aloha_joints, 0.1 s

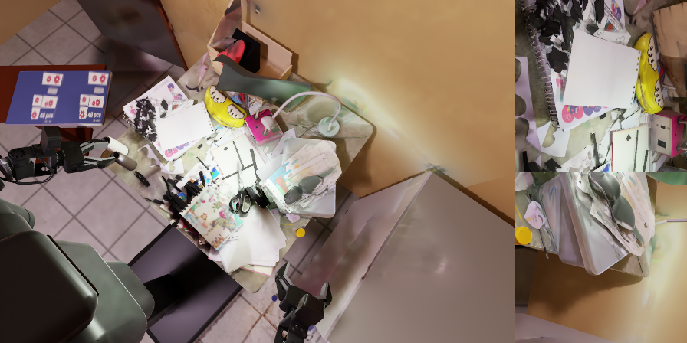R joints 21 -12 -26 -152 0 69 42, 366 -312 165, 79 26 -55, 31 -95 0, 107. L joints 98 26 52 -147 46 6 -14, 178 382 141, 74 -20 -64, -27 -96 0, 55. Camera 323 -159 892, 19 19 -96, 70 -71 0
[1.705, 0.455, 0.914, -2.561, 0.798, 0.113, -0.245, 0.52, 0.372, -0.213, -0.457, -2.656, -0.007, 1.209, 0.736, 1.00]

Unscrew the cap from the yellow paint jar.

[1.706, 0.465, 0.923, -2.559, 0.790, 0.110, -0.267, 0.43, 0.358, -0.255, -0.439, -2.638, -0.007, 1.218, 0.747, 0.90]
